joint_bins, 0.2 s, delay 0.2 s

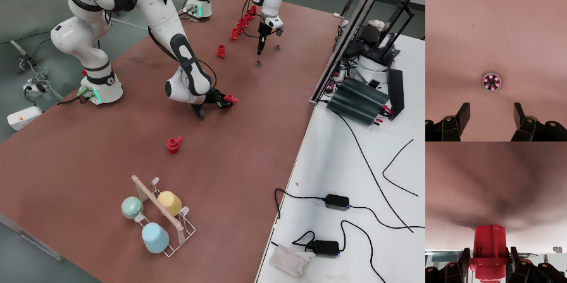R joints -2 34 15 -128 134 139 9, 577 -274 39, 55 67 -50, -77 63 -1, 59. L joints -34 38 0 -94 -4 131 -45, 581 157 98, -3 -3 -100, 28 -96 2, 58. Camera 853 -1126 859, -22 56 -80, 89 44 6

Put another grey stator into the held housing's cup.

128 128 128 128 126 128 129 57 128 128 128 128 127 128 128 176
